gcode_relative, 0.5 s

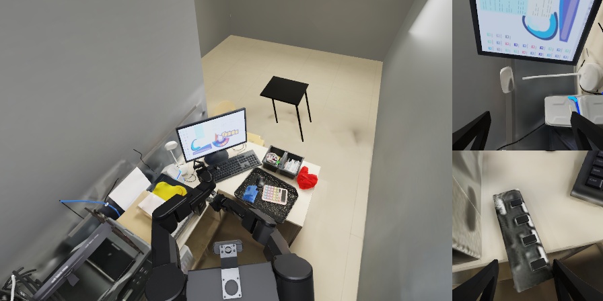R 582 78 16, 54 57 -61, 73 -69 0, 54. L 688 150 272, 87 45 -18, -12 -16 -98, 81. Camera -113 0 1316, 66 -3 -75, -8 -100 -3

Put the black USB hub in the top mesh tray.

T1 G91 G1 X-1.3 Y0.5 Z-0.3 A-0.1 B0.0 C0.0 S51.9
T2 G91 G1 X0.0 Y0.0 Z0.0 A0.0 B0.0 C0.0 S82.9
